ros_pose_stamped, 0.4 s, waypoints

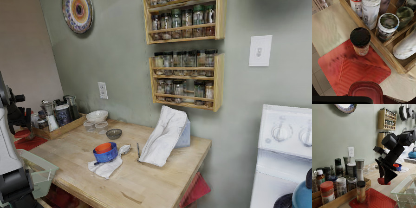R 182 420 108, 32 51 -80, 84 -55 -1, 65. Camera -116 -633 494, 78 54 -33, 54 -83 -8
pose: {position: {x: 0.1825, y: 0.4201, z: 0.1081}, orientation: {x: -0.835, y: -0.449, z: -0.276, w: 0.157}}
gripper: {position: 0.0650}

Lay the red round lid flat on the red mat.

pose: {position: {x: 0.1575, y: 0.4398, z: 0.0873}, orientation: {x: -0.813, y: -0.507, z: -0.244, w: 0.152}}
gripper: {position: 0.0593}
